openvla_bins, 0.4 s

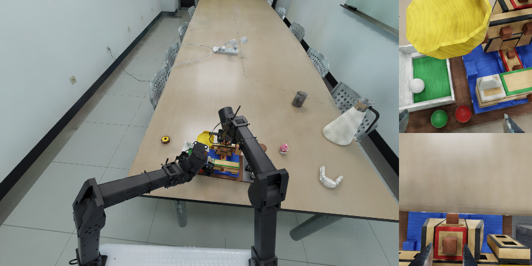R 135 32 866, 7 24 97, 99 14 -10, 24. L 0 124 801, 26 -14 96, 92 34 -20, 78. Camera 820, 2 -67 -74

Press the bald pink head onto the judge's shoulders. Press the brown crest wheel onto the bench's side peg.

126 122 105 129 128 128 96 99 112 148 118 135 140 231
